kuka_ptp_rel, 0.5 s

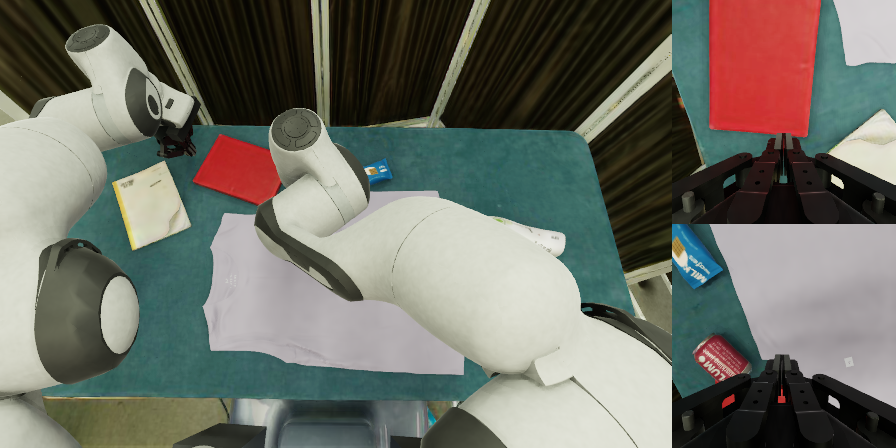R joints 16 27 15 -107 -16 143 100, 592 81 140, 18 4 -98, -96 24 -17, 1. L joints 7 35 5 -91 -11 128 76, 695 374 138, 6 -9 -99, -97 22 -8, 1. Camera 231 -1 868, 38 2 -93, 7 -100 1

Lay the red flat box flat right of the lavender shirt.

R: PTP_REL {A1 3.96, A2 7.65, A3 -2.08, A4 10.13, A5 -1.01, A6 -1.49, A7 3.34}
R: GRIP(0.3)
L: PTP_REL {A1 1.81, A2 9.90, A3 -1.09, A4 14.69, A5 0.09, A6 -4.67, A7 1.37}
L: GRIP(0.2)
